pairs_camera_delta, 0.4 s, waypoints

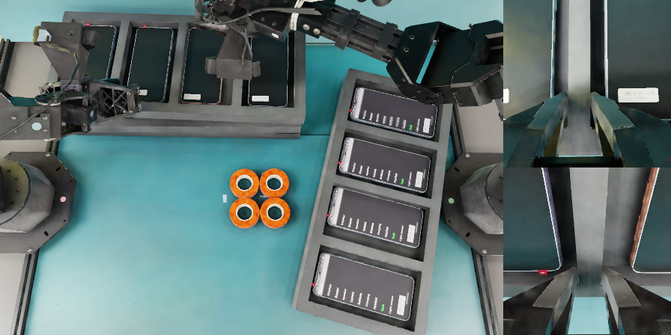R -22 -272 682, 2 -7 100, -100 -3 2, 16. L -263 -145 641, 3 -40 92, 100 4 -2, 16. Camera 694, -1 -29 -96

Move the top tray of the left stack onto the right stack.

R: position x=+83 y=+116 z=-47 rotation rx=+0.1 ry=+5.2 rz=+17.7 grip=-16 | L: position x=+54 y=+36 z=-23 rotation rx=+0.1 ry=+5.6 rz=+17.7 grip=-16
